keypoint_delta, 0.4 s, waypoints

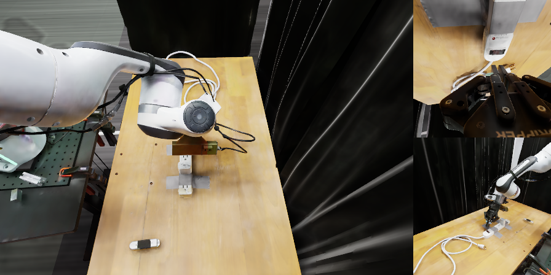R -67 645 483, -15 82 55, -99 -13 -8, 5. Camera 727, 0 84 55, 100 0 0

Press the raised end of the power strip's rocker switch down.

R501521516494510481504510483
